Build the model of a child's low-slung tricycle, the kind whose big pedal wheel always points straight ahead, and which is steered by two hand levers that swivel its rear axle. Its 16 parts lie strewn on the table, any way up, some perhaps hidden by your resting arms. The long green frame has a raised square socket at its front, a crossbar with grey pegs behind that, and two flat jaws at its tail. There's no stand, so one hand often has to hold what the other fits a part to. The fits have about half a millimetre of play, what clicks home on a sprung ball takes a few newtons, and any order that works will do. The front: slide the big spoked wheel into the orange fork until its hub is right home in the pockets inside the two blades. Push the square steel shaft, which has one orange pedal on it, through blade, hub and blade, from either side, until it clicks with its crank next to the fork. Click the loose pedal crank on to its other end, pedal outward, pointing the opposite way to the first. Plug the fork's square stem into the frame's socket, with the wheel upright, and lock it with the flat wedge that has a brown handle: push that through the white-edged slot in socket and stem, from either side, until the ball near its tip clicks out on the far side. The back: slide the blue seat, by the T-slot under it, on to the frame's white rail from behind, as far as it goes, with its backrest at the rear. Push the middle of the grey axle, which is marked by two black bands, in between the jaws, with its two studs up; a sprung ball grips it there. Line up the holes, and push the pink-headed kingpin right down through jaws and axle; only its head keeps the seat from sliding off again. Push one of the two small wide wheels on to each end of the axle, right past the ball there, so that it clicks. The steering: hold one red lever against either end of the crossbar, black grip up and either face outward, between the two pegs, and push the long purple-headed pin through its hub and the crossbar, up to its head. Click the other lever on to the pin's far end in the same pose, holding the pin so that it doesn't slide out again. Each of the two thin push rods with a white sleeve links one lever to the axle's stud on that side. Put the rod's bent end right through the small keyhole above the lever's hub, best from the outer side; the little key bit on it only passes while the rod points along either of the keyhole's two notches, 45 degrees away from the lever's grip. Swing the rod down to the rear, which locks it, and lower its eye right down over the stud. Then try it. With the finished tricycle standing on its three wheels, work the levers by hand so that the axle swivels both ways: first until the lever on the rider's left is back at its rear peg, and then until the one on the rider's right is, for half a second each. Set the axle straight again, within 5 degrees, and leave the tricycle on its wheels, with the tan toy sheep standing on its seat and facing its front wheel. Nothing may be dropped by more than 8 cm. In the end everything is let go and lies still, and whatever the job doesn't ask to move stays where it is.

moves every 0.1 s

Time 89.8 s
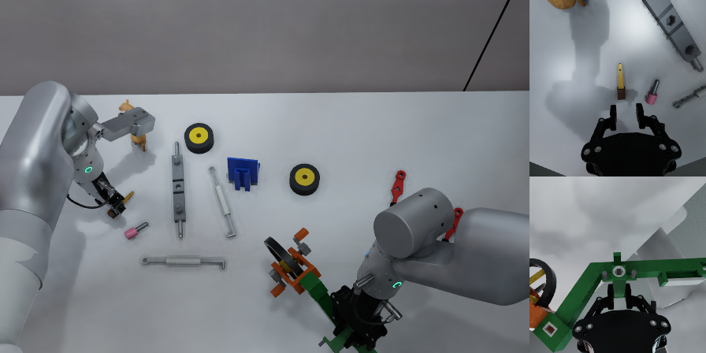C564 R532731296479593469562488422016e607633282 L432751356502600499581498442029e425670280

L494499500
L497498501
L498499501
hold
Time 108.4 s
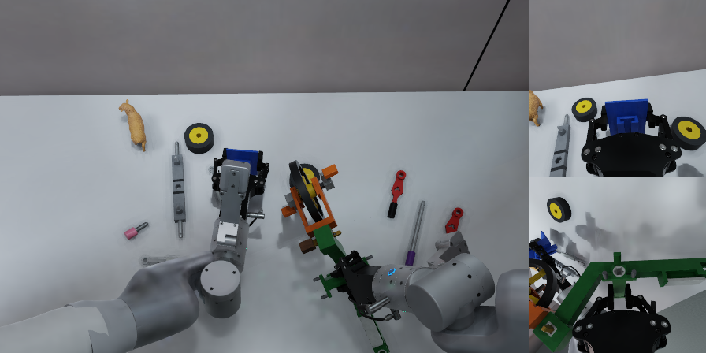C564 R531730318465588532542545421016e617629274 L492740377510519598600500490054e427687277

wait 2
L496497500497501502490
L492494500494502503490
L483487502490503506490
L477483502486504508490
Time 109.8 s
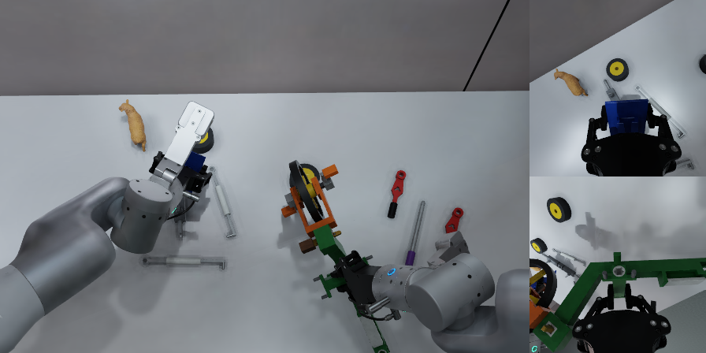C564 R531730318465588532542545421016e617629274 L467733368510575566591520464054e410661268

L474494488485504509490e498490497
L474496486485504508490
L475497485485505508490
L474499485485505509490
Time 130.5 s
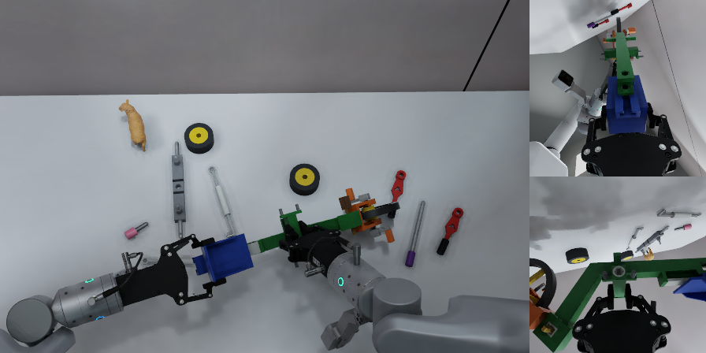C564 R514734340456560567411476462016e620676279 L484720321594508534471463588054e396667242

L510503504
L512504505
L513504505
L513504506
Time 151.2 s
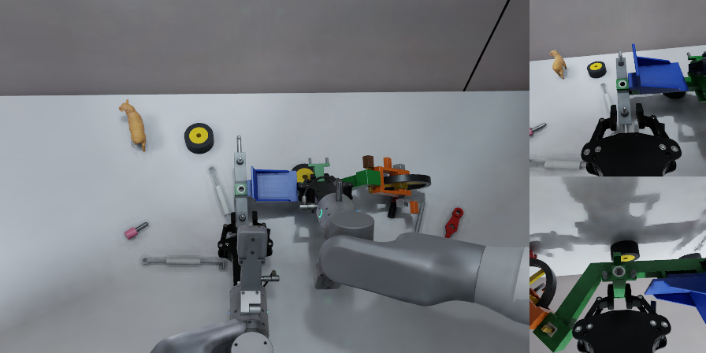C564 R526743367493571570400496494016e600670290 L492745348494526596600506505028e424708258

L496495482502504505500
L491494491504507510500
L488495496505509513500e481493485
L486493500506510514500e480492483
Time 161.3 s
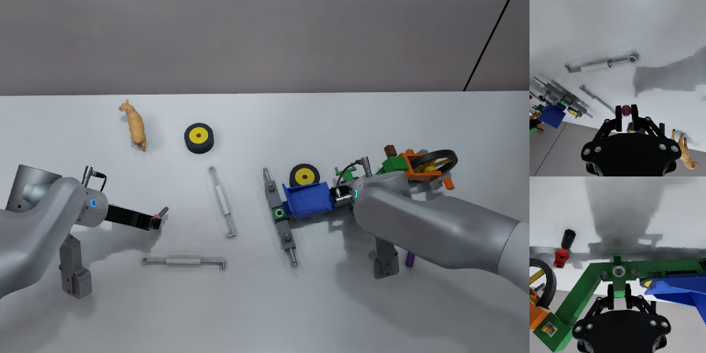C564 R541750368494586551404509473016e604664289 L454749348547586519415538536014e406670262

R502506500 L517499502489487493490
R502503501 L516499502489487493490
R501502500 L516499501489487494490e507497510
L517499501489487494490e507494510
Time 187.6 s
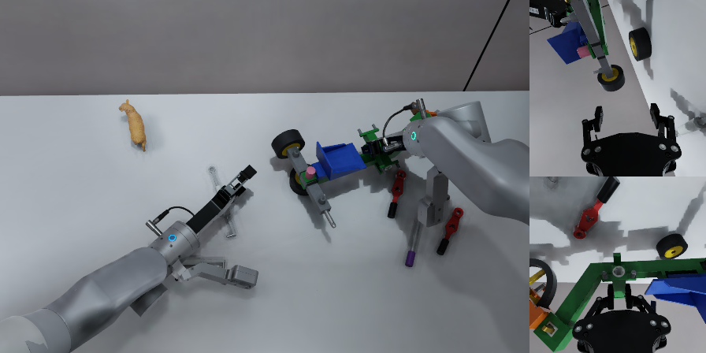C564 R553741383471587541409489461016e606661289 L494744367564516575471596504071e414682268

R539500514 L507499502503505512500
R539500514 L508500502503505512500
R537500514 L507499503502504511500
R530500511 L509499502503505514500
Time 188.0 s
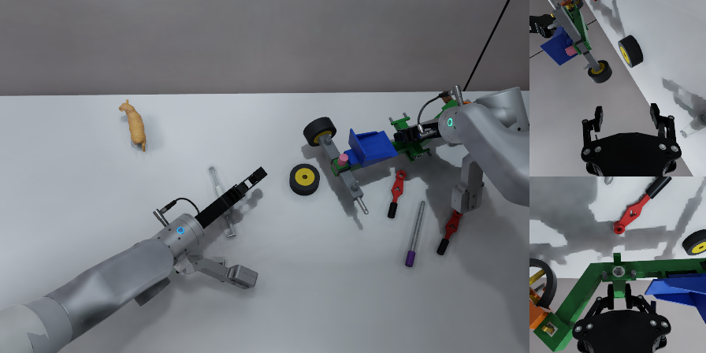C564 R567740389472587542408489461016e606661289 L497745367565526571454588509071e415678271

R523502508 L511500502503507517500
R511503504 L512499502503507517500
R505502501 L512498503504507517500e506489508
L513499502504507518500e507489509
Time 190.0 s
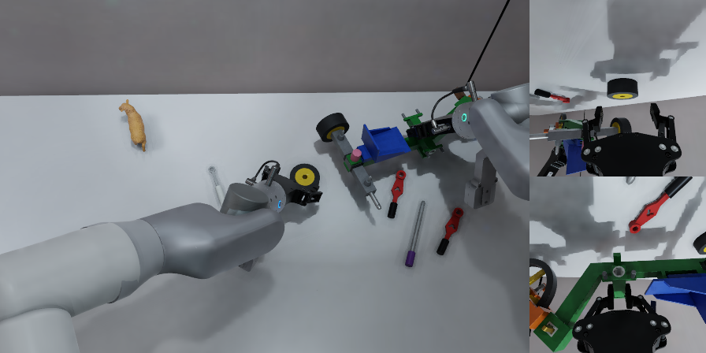C564 R572741391472587541408489462016e605661289 L516750368533576556413502549071e442656289

L505500501500502504500
L503499501
L500498502
hold
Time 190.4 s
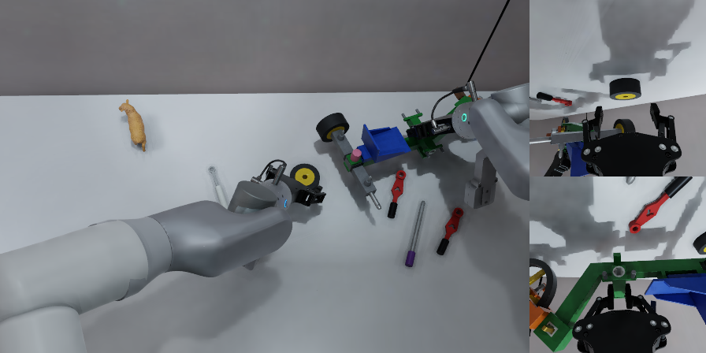C564 R572741391472587541408489462016e605661289 L517750368532577556414500550071e444656290

hold
L501503504
L503508507
L505515509
L507518510501501500500
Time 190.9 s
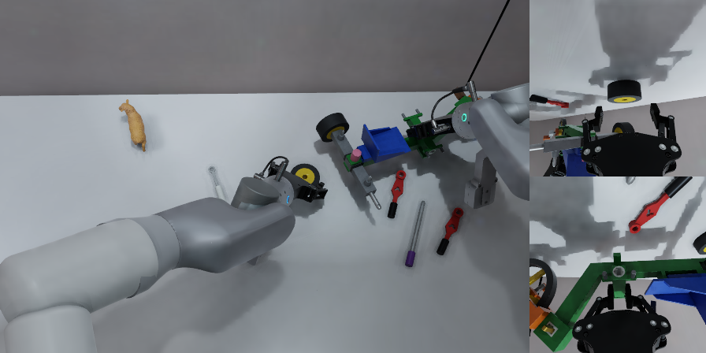C564 R572741391472587541408489462016e605661289 L519753372533576556414500551071e447659291

L505516509
L504513506
L503509505
L503507503
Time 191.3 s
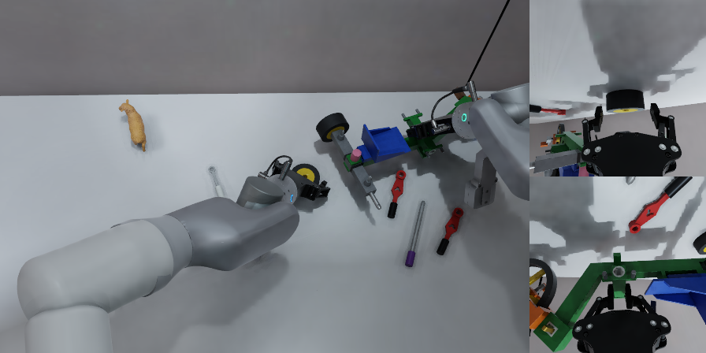C564 R572741391472587541408489462016e605661289 L520757375533576556414499551071e450662292

L501504501499500500475
L500502500499500500475
L500501500500500500484
L500500500500500499491
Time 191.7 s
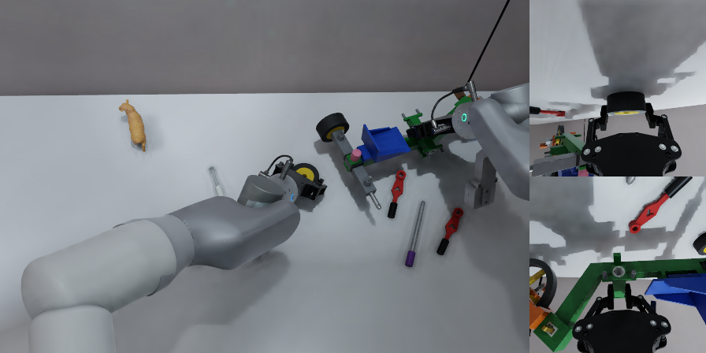C564 R572741391472587541408489462016e605661289 L520758375533576556414500551055e451663292

L500500500500500499491
L500501500500500500491
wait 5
L499496500
L499491500
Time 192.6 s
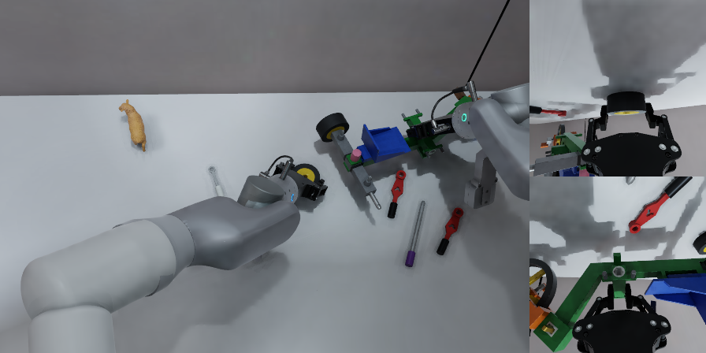C564 R572741391472587541408489462016e605661289 L520757374533576556414500551055e451663292

L500483500
L500478501
L501479502
L500483502
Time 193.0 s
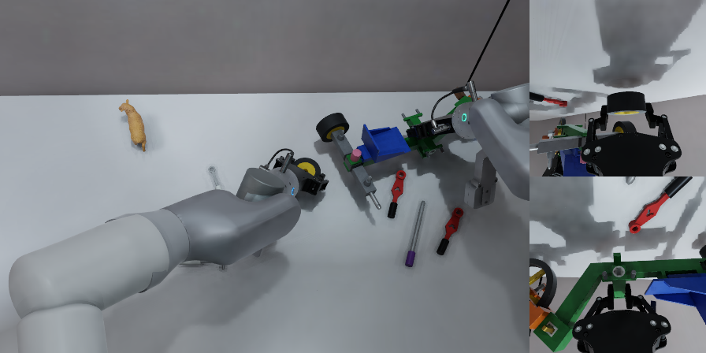C564 R572741391472587541408489462016e605661289 L520752374533576555414500551055e449659292

L500491501
L500495501
L500498500
L500498500
L500498500
L500498501
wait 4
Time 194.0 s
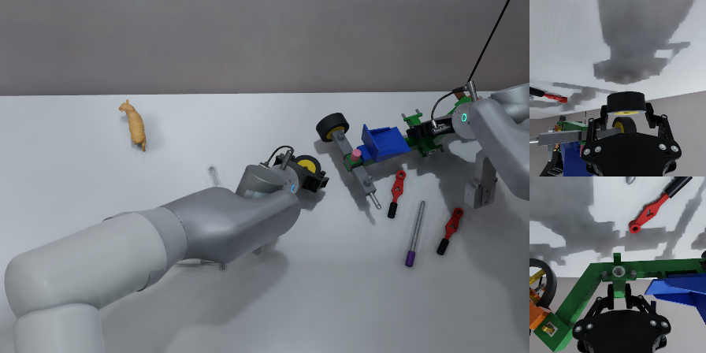C564 R572741391472587541408489462016e605661289 L520749375533576556414500551055e448658291

hold
L501500496498501498490
L502500491496502496490
L503500484492504492490
L504501478489506489490
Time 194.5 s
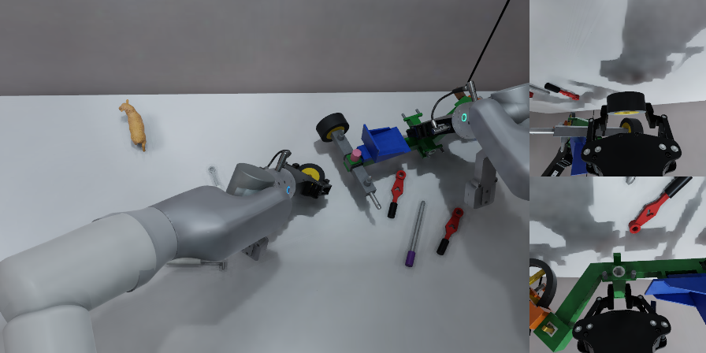C564 R572741391472587541408489462016e606661289 L522749369543577547418512555055e445658290

R495494499503499502490 L502501478489506488490
R491486498505498504490 L502501476488507488490
R487476497508498507490 L502502476488507489490
R484470498511497509490 L501502480489506490490
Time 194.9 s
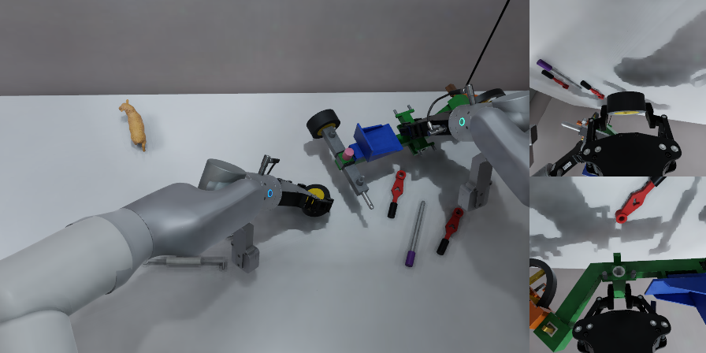C564 R566735390465581547411486457016e612660286 L524749359560575528428536560055e440659289

R487478497508497507490 L500503487493503493490
R485482496509497508490 L501503485492504493490
R480480497513496510490 L504501478489506489490
R477484494513495512490 L502502477488506488490
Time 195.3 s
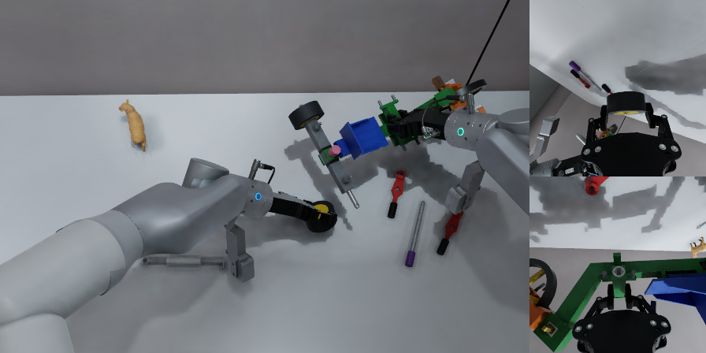C564 R557727388451566557416482449016e619660281 L526749351572568513439554559055e439662288

R476490493513495512490 L501504476488506489490
R477496493513495512490 L502504477488506490490
R478500493512496511490 L502503479489506490490
R489502496507498506490 L502503487494504494490
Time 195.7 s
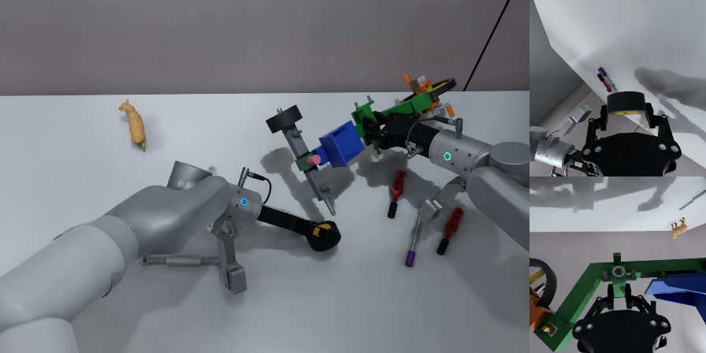C564 R546725386438547563423479440016e623665279 L527748343582557496454571554055e439667288

R492504497505498505490 L499502495497502498490
R492503500507498506490 L499498498498502499490
R492506499506498505490 L499498500498501499490
R492505499505499504490 L499498499
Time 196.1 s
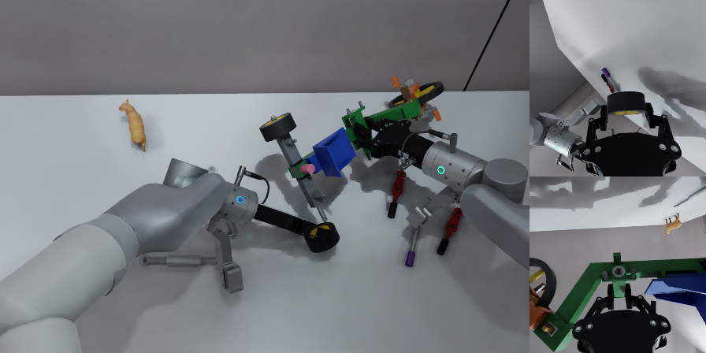C564 R543727385433538564426478436016e623670278 L526747343583555493456573552055e440668288

R492502499504499504490 L499499499499501499490
R494503499503499503490 L499499500
R495503500503499502490 L499500502
R495502500503499502490 L500499500
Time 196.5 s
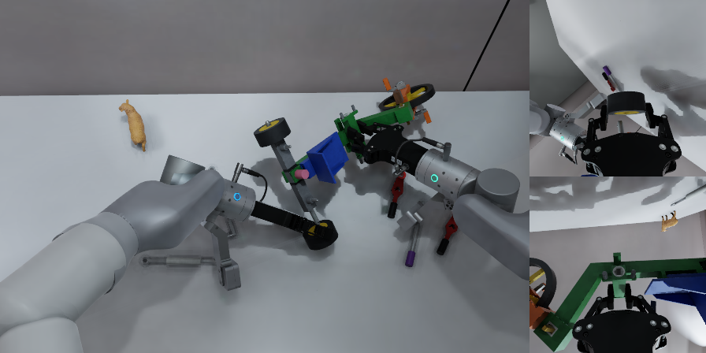C564 R540729384431532564428478434016e622673279 L525746343584554493457574552055e440668289

R495502500503499503490 L499498501
R497501501502500502490
hold
R500497502 L501501498
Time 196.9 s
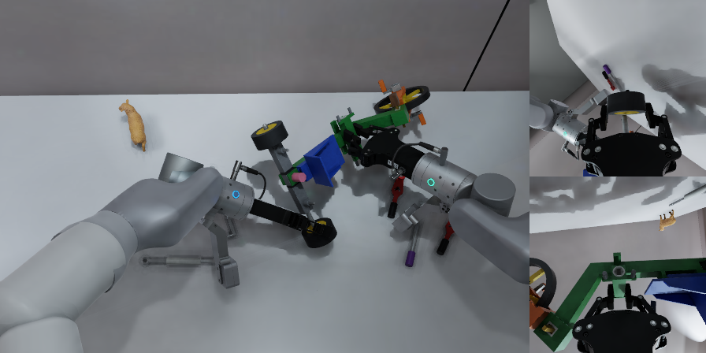C564 R539730383430530564429478433016e621674279 L525746344584554493457574552055e440668289

R500497502 L501501498
R500497502
R500498501
hold
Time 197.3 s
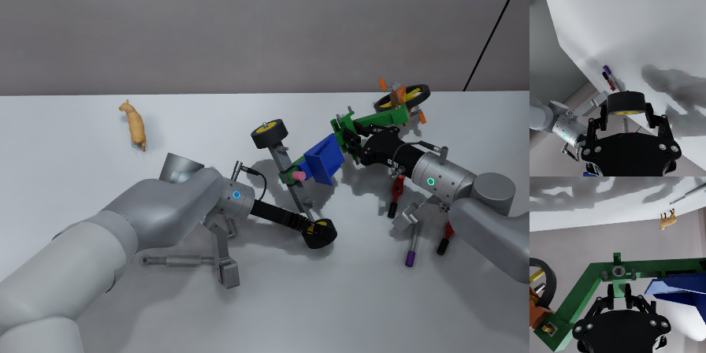C564 R539730384430530565429478433016e621674279 L525746344584554492457574552055e441668289

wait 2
L500499499498500499490
L499498498496500497490
L499499499497500498490
hold
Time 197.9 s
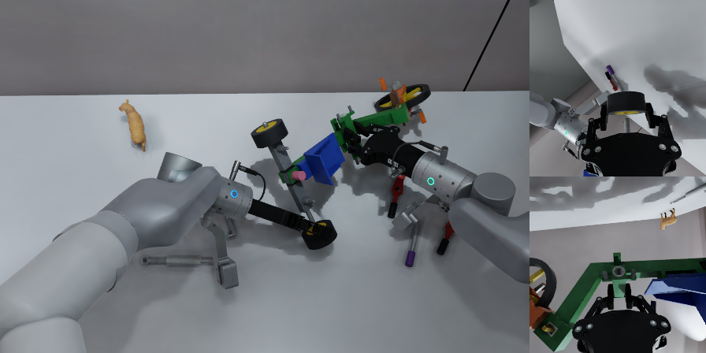C564 R539730384430530565429478433016e621674279 L525745343585552490459577549055e441669289

hold
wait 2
L499500500
L499500501
L498499502
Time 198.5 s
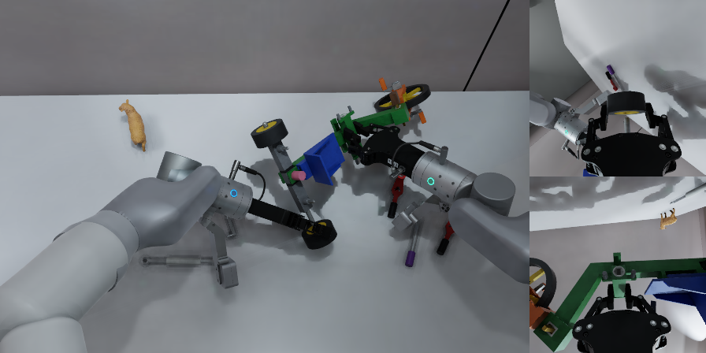C564 R539730384430530565429478433016e621674279 L525745343585552490459577549055e441669289

L498498502
L498498503
L498497503
L498497503
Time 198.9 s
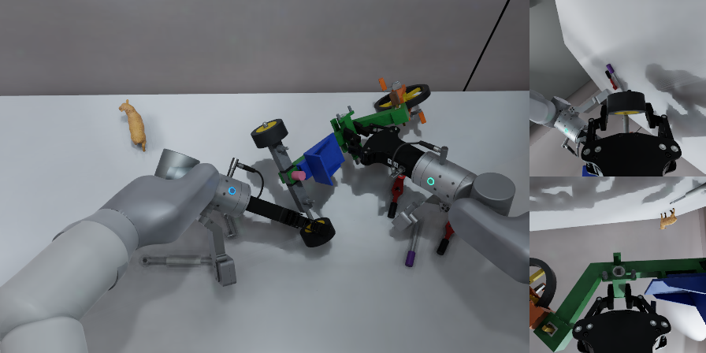C564 R539730384430530565429478433016e621674279 L524744344585552490459577549055e442669289

L498496504
L499497503
L500498502
hold
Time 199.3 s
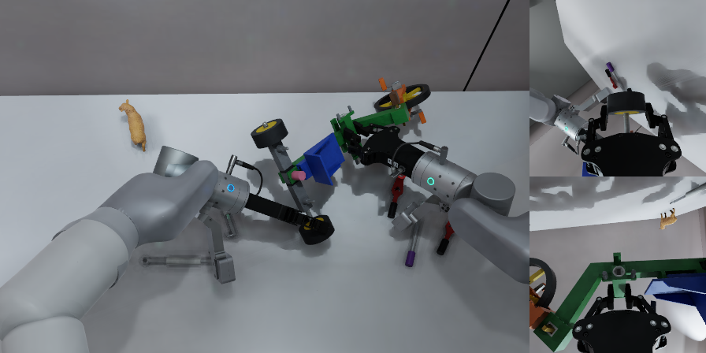C564 R539730384430530565429478433016e621674279 L523743345585552490459577549055e442669289

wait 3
L500499501
L500500502
L499500501
hold
L498501499
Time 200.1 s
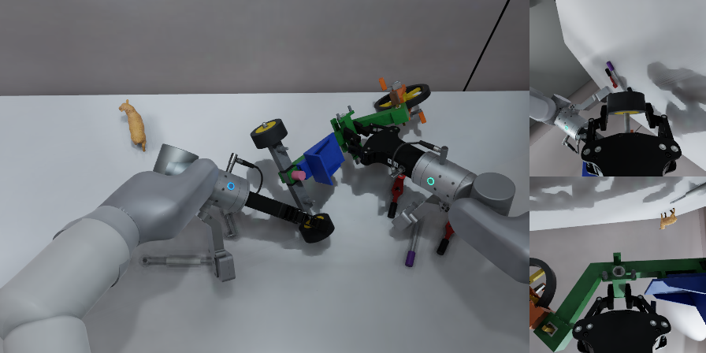C564 R539729384430529565429478433016e621674279 L524743345585552490459577549055e442668289

L498500498
L498499499
L499498500
L500499501
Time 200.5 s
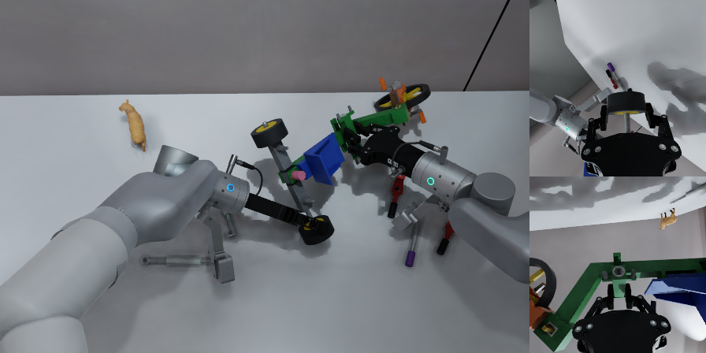C564 R539729384430529565429478433016e621674279 L523743344585552489459577549055e442668289

L501499502
L501500502
L501500502
L501501501
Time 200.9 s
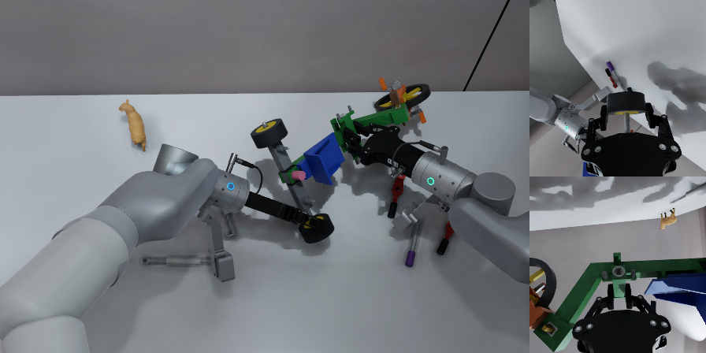C564 R539729384430529565429478433016e621674279 L523743345585552490459577549055e442668289

L500501501
L499500500
hold
L499500499
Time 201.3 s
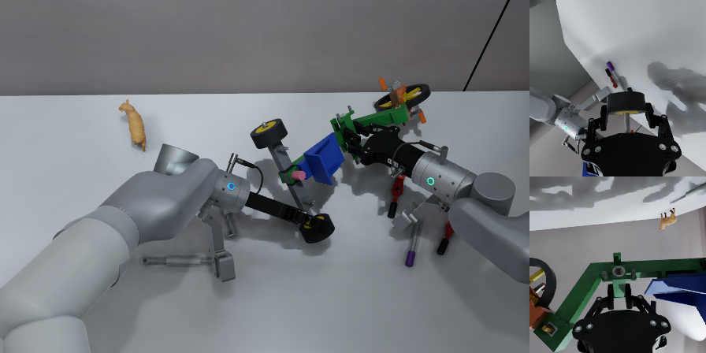C564 R539729384430529565429478433016e621674279 L524743345585552490459577549055e442668289

hold
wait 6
L499498502
L498496504
L496494507
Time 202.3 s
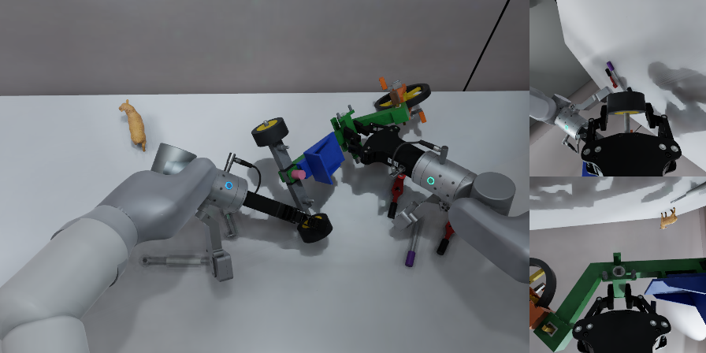C564 R539729384430529565429478433016e621674279 L522743345585552489459577549055e442668289

L495491509
R500502499 L495491510
L497492508
L498493507
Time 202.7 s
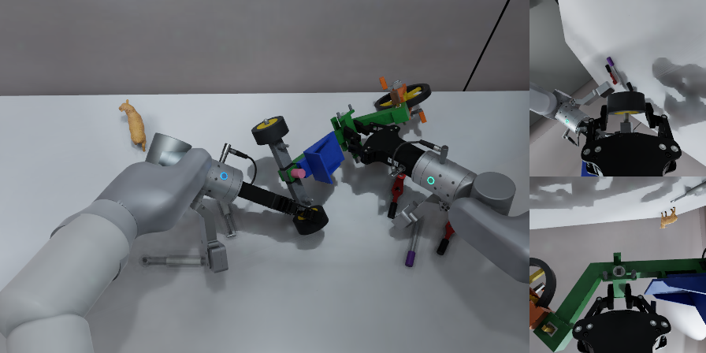C564 R539729384430529565429478433016e621674279 L521740348585552489459577549055e444668290

L497493507
R500502499 L497493507
R500502499 L498494507
R500502499 L499495506
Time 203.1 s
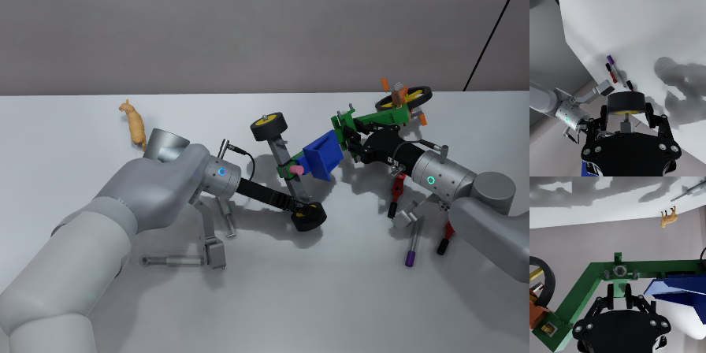C564 R539729384430529565429478433016e621674279 L520739349585552489459577549055e444668290

R500502499 L499496505
L500497504
L501498502
hold
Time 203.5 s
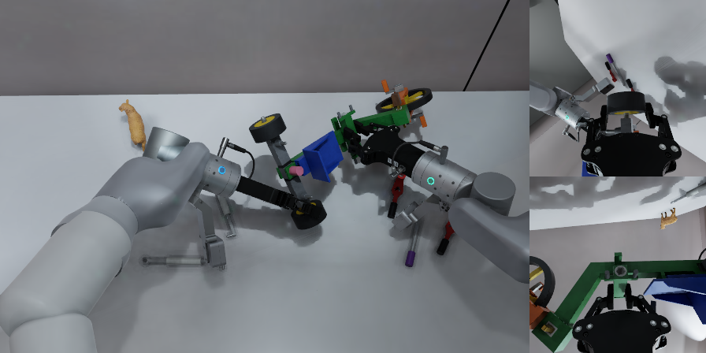C564 R539730384430530565429478433016e621674279 L520739350585552490459577549055e444667290

L501500499
R500497501 L502501498
R500497501 L501501498
R500497501 L501500498
R500497501 L501500498
R501498501 L501501498
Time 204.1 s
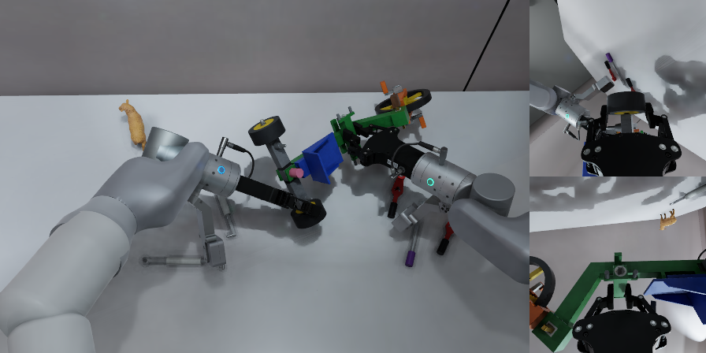C564 R539730384430530565429478433016e621674279 L520738350585552490459577549055e444667290

R501499501 L502501498
L501501498
L501501498
hold
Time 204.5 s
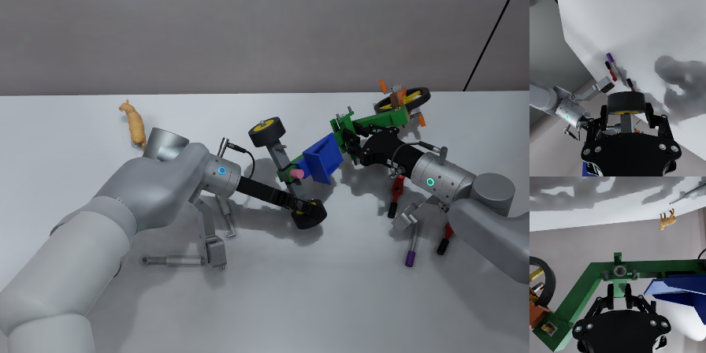C564 R539730384430530565429478433016e621674279 L520739350585552490459577549055e444667290

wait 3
L499499501
L498498502
L497497504501500500490
L497497505501499500490
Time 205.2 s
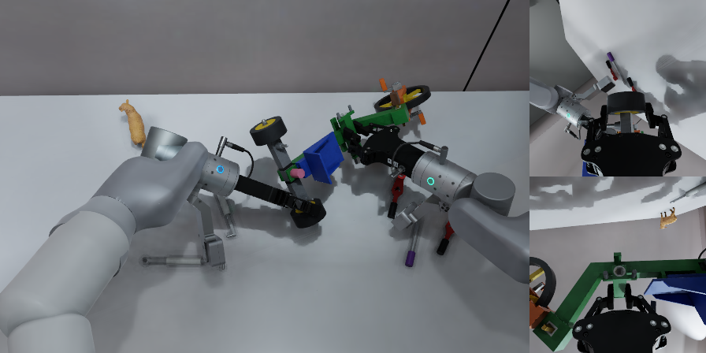C564 R539729384430529565429478433016e621674279 L520738350585551490460577549055e444667290

L497497505
L497496505501499500490
L497497505
L497497504
L498498503
L499499503
L499500502
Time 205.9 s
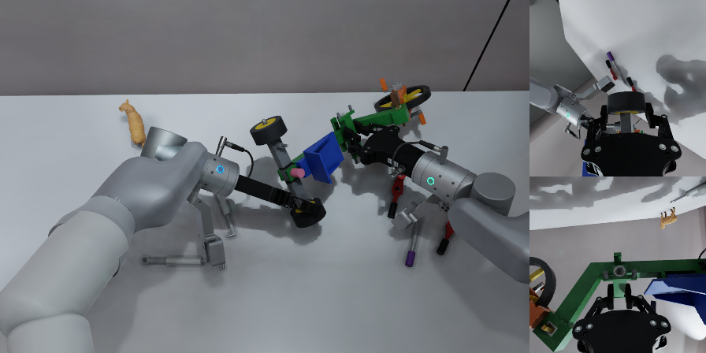C564 R539729384430529565429478433016e621674279 L520738350585551490459577549055e444667290

L500501501
hold
L499499502
L499499502
L499499502
L499499502
L499499502
L499499502
L499499502
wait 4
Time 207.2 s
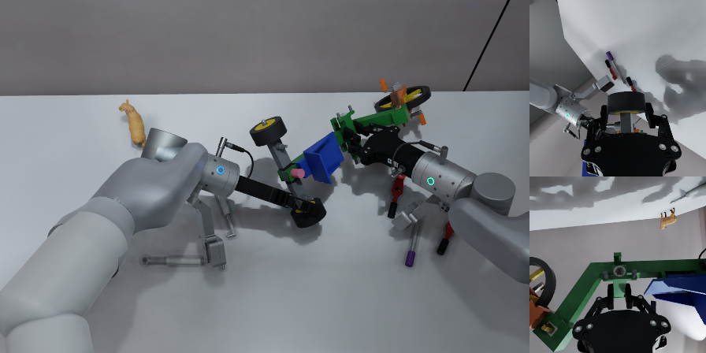C564 R539729384430529565429478433016e621674279 L520738350585551491459577549055e443667290

L499499500501499500514
L499500500501500500509
L496498499500500500505
R499497501 L495499498
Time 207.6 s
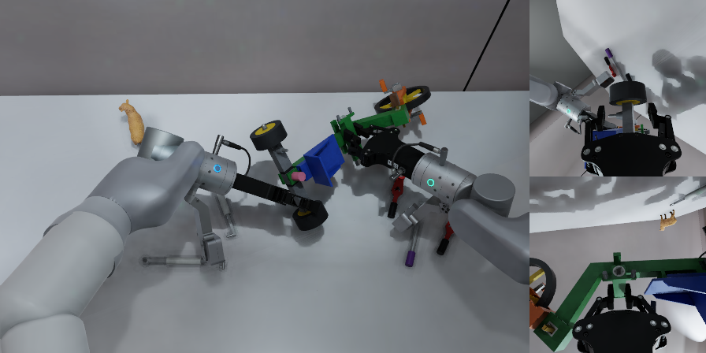C564 R539730384430530565429478433016e621674279 L519737351586551493459576550064e442666289

R499497501 L488494498
R499497501 L482491500
R505496497500497498490 L478492497
R511495493500494496490 L476493494
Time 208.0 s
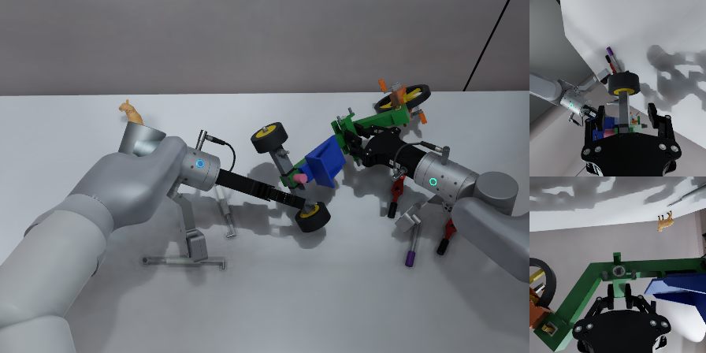C564 R539730383429531563430479432016e621674279 L513733351586551493459576550064e439664288

R518494488500491492490 L474500484
R520494483499489489490 L474506477
R514494488499493492490 L481507480
R508496488499492493490 L483507480
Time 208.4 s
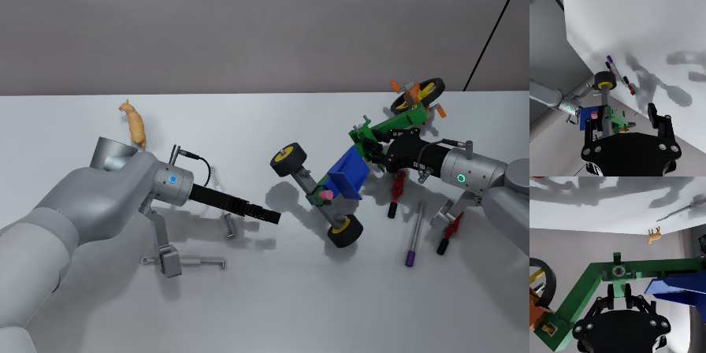C564 R546727377425541552438487422016e626667276 L502734344586551493459576550064e428661283

R504500482499489490490 L481510475
R506500488499492492490 L481510478e477504485
R501500486499490491490 L486507483e482505487
R498504480499487488490 L491505485
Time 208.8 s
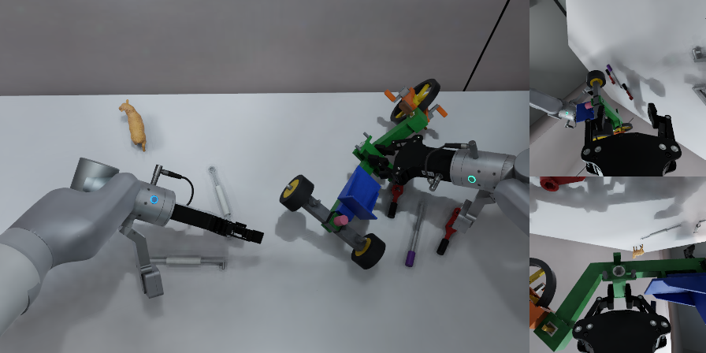C564 R548728370425552540450493414016e626662276 L496737337586551493459576550064e421661278

R491504479499486487490 L495504489
R484505477498485487490 L499503494
R478507477498485487490 L501502496
R475510478498485487490 L501502497
